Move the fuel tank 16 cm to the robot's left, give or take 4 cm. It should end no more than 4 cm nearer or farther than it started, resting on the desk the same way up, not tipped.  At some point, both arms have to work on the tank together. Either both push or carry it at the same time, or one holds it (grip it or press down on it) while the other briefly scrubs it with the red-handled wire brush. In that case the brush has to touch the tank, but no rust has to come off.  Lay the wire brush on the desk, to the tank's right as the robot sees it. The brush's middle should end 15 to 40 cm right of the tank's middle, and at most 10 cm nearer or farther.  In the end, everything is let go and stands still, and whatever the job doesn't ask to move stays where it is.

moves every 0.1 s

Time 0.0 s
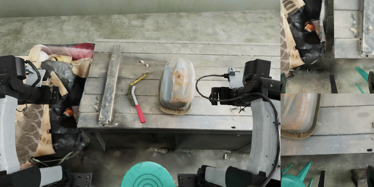C555 R585638344501589546600500498098 L405638344499589546600500502098

R489503502500499500500
R478506504499498500500
R466509506498497500495
R461509507498497500495
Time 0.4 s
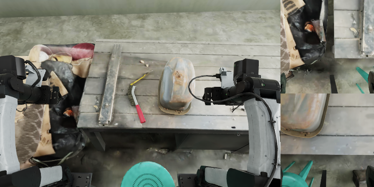C555 R576640345498589545600500503095 L405638344499589546600500502098

R461509507499499500500
R462511508498500499495
R462513509498501499495
R462513510498501499500
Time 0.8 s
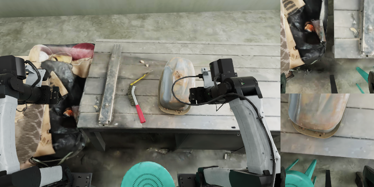C555 R562643347496590543600500510090 L405638344499589546600500502098

R474510508
R474509508499502499500
R471510508499501499500
R462511509498499499500
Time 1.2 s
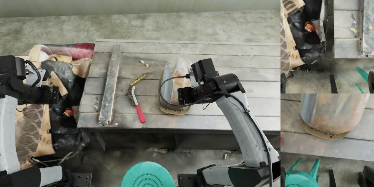C555 R551646349495591541599499512090 L405638344499589546600500502098

R470508508
R471506510500501499493
R469503510502501500493
R462503511502500500500
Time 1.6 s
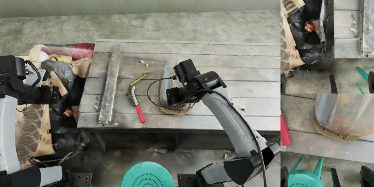C555 R540650351495592538599499516084 L405638344499589546600500502098

R470503510
R470505511501501500500
R469506511501501500500
R462508511501499499500
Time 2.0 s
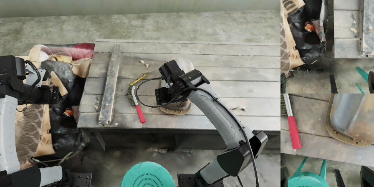C555 R529654353494593537598499518084 L405638344499589546600500502098

R469506509
R470508510501499499492
R470510511501499500492
R464513512501498500500
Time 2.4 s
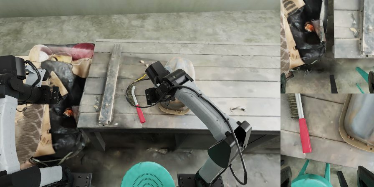C555 R518658356493593535598499521076 L405638344499589546600500502098

R471512509
R473516509500497499494
R475519510500496499494
R470524512500495500500
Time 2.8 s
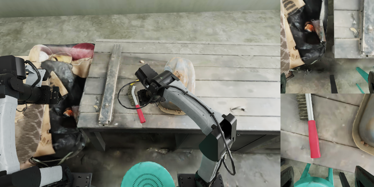C555 R510665358493594533597499524071 L405638344499589546600500502098

R477519509500495500500
R480523509500495500500
R483527508500495501500
R484530507499495500500
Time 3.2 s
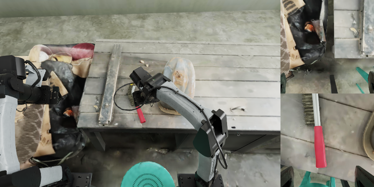C555 R504672361492594534596499527071 L405638344499589546600500502098

R486538505497495499495
R487537505498495499495
R489533503499495500500
R491527503499496500500
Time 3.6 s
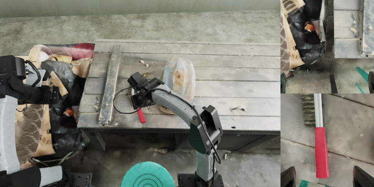C555 R502683363492595532596499529067 L405638344499589546600500502098

R491522503499496500500
R492519502499497500500
R495519500
R497517498
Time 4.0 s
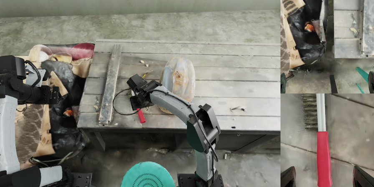C555 R501687364491594532595499530067 L405638344499589546600500502098

R497516498
R498515499
R498516499498498499500
R498517498498498499500
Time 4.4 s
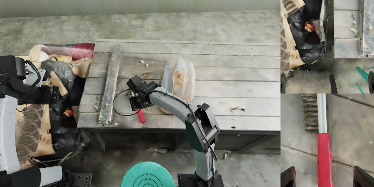C555 R500689365490594533595500530067 L405638344499589546600500502098

R499515498498498499500
R500512497498498498500
R500509497498498498500
R500508497498498498500
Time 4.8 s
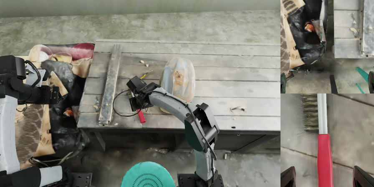C555 R500690365490594533595500530067 L405638344499589546600500502098

R500508497498498498500
R500508497498498498500
R500508497498498498500
R500507497498498499500
R500504497
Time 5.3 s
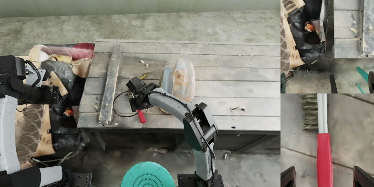C555 R500692365491594532595499531067 L405638344499589546600500502098

R500502497
R500501498
R500501498
R500501498
R500501498
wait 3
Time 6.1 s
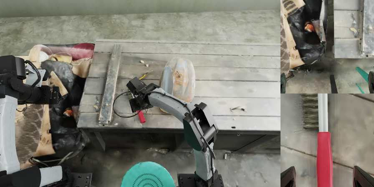C555 R500693365490595531595499532067 L405638344499589546600500502098

hold
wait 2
R499507500
R497516500
R496523500
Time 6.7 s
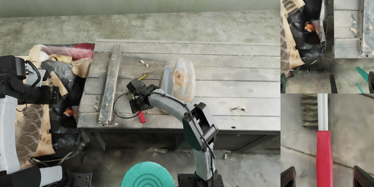C555 R500695364490595530595499532067 L405638344499589546600500502098

R495525501
R495518502
R496515504501500500493
R496511505501500501493
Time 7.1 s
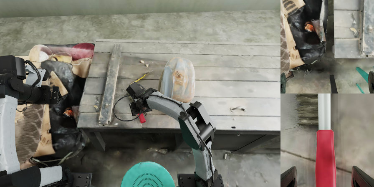C555 R499701364491595530595499533062 L405638344499589546600500502098

R497512504
R498513502
R499513502
R499512503
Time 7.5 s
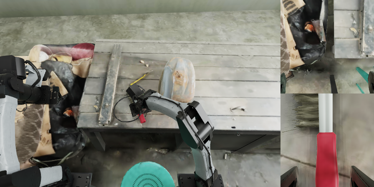C555 R499704364490595530595499533060 L405638344499589546600500502098

R499512503
R499511503
R500508502500501500490
R500505502500501500490
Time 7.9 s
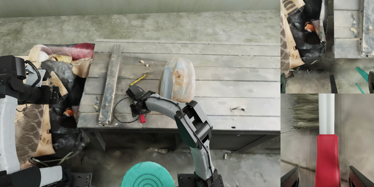C555 R499707365490595530594499533053 L405638344499589546600500502098

R500503501500501500494
R500503501
R501503501
R501503501
R501503501500501499492
R501503501500501499492
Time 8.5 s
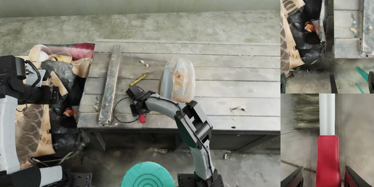C555 R499707365490595531594500533045 L405638344499589546600500502098

R501503501500501499495
R501503501
R501503501
R501503501
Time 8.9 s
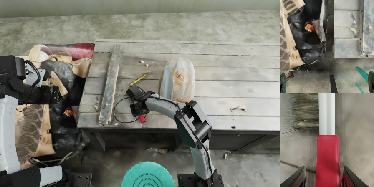C555 R499707365490595530594499533043 L405638344499589546600500502098

R501501501500501500460
R500499501501500500460
R500499501501500500475
R500499501501501500475
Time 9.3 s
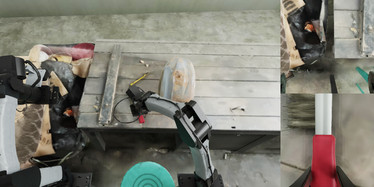C555 R499708365491595530594499533026 L405638344499589546600500502098

R500499501501501500475
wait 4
R501486500
R501474500
R502459498
R503445497502501501490
R504434497504501502490
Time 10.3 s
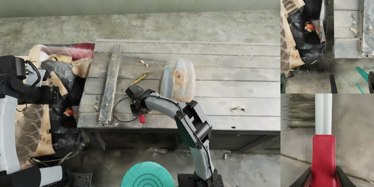C555 R500704363493596527594497533026 L405638344499589546600500502098

R502439499506501504490
R505437498508502504490 L507500502501501500500
R509438495509503504490 L513501504502502499500
R512435493509504504490 L518501505503503499500
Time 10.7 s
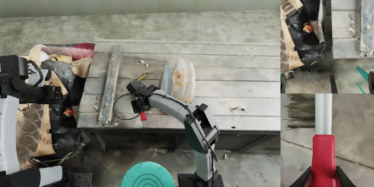C555 R501691361492595531595498531026 L407639345501589546600500499098

R510443495509504504490 L514501504502501499500
R512443495509504504490 L520500506504502498489
R513444494509505503490 L527500508505503497489
R516440492510505503490 L535501510506504497494
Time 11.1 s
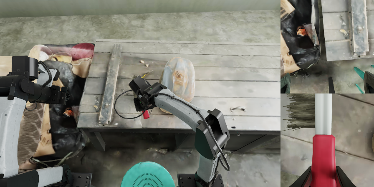C555 R505680359492593536596497528026 L415640347505588548600499492088

R512445494509504504490 L526499509506502497500
R517443495511505505490 L527498511507501497492
R522443495512505505490 L530498513507501497492
R529442493512506504490 L538499514508503496495
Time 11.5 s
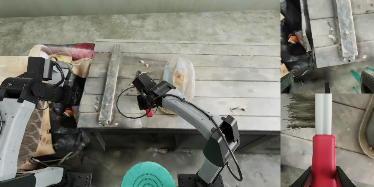C555 R508668356491590542597498525026 L426640350510585551599497485080

R526452495511505504490 L529499512506502496500
R533461495508505502490 L528499513507501496491
R540469495505505501490 L531498514507502496492
R547470494503505500490 L539501516507504496500
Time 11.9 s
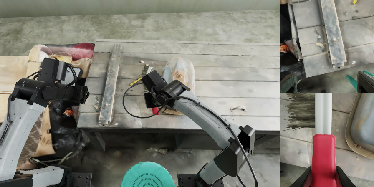C555 R517660355492588547598498520026 L437640352516582555598495479072

R537471494504503501490 L530501514506502497500
R536473492504501501490 L530502516506501497491
R539478492503500501490 L532503517506502497491
R545481491 L539503519506503496495
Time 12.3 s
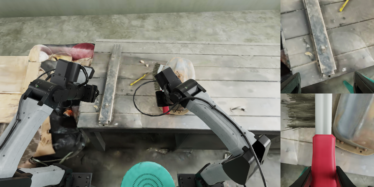C555 R529655354495587548599497516026 L448641355522578558596494472063

R536481493503499502490 L531503517505503497500
R534482492503498502490 L531503517506502497492
R533485492503497503490 L534502517507503496492
R539488492503497502490 L541502518507504496495
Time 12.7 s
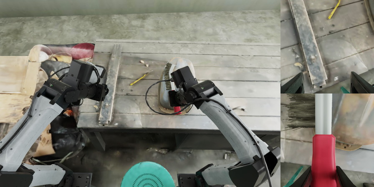C555 R542654353496588548599497513026 L459642358527575560594494465055

R532487493503498502490 L533502516505503496500
R530486493504497502490 L533502517506503496492
R531486494504496503490 L535499517507503496492
R538488493504497503490 L542499518508504495495
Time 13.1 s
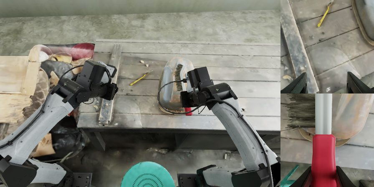C555 R555654351497588547599498510026 L470643362533572561591493459047

R530487495505497502490 L535500515506504496500
R527487494505495502490 L534497517507503495492
R527488494504494502490 L536494518508504495492
R535488494504495503490 L544493519509505495495
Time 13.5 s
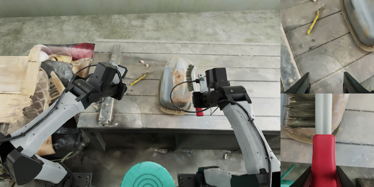C555 R567654351499588547600498507026 L481646365538569562588493453039

R527487494505496502490 L537492516508504495500
R524488493505494502490 L537490517508505494492
R525489493505493502490 L538488518509505494492
R533490494505495502490 L546488520510506494495
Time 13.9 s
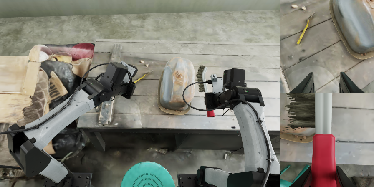C555 R580654349499588547600498505026 L492647369543565562585493448031

R525489495505495502490 L539490515509506495500
R520497497504494502490 L539491514509506495492
R519506499503493502490 L540489516509507495492
R525513500503494502490 L547488519510508494495
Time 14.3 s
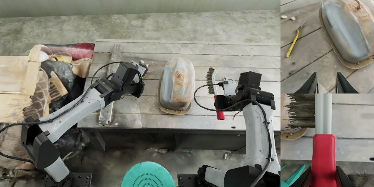C555 R590656347500589546600498504026 L503647372549561563582494442023

R520509502503495502490 L539490515508507495500
R510512507503493501490 L539493513508507495492
R502517510503492501490 L541491513508507495492
R501526510501493501490 L549490515510509494495
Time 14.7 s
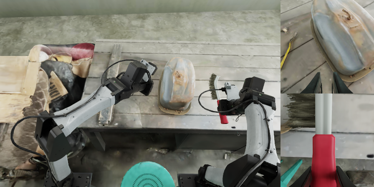C555 R596665346499591541600499505026 L514648376554556563578496438015

R501519509501495501490 L540491511508508494500
R500515510503495500490 L540495511507508495494
R500513511504496499490 L542494512507508495494
R499518509503497499490 L550492515509509494500
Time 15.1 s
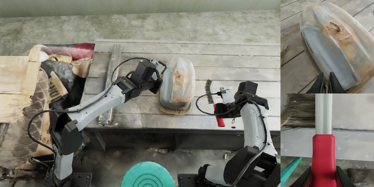C555 R596674346497593536600500507026 L526648380559551562574497432007

R499512509503497500490 L540495509507507495500
R497510510503497500490 L538502509506508495493
R496507511503497499490 L538505512506508495493
R493510510502497499490 L544506516508509494500
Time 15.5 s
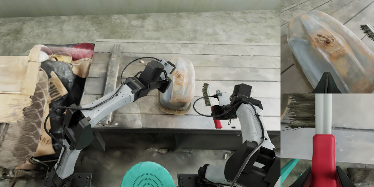C555 R595681347497594534600500509026 L536651384564547561569499428000

R489510509502498500490 L542516515506507496500
R487508509503499500490 L538524513504505497500
R489502509504500500490 L529519509503504497500
R488498509505500500490 L524518510503503497500
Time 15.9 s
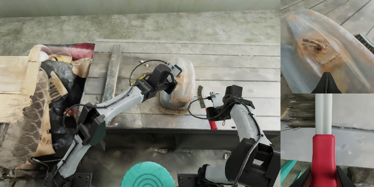C555 R591686347497595531599499512026 L546660387566547559566500425000

R487496509505501501490 L521515510503502496500
R489495508505501501490 L518507509504502496500
R494492507505501501490 L514511505503502496500
R498490506505501501490 L511512503503502497500
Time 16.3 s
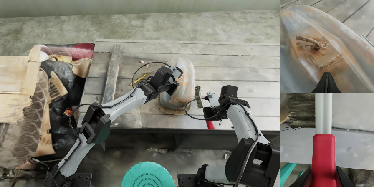C555 R588687348497595531599499511026 L549664390567545559566500425000

R499490506505501501490 L510511502503502496500
R498490506505500501490 L508517500502502498500
R498490506505500501490 L507521499
R498490506505500501490 L507520499
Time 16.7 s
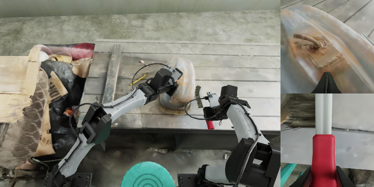C555 R588687348498595531599499511026 L549667390567543560566500425000

R498490505505500501490 L507514500
R498490505505500501490 L507508500
R498490505505499501490 L507504499
R498490505505499501490 L506502499
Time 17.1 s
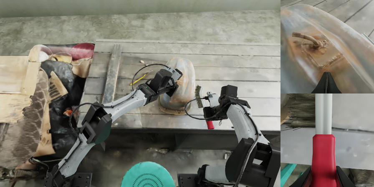C555 R589687348498595531599499510026 L549668390568543560566500425000

R498490505505499501490 L506499499
R498490505505499501490 L506500499
R498490505505499501490 L507500499
R498490505505499501490 L506500499
R498491504504499501490 L506501499
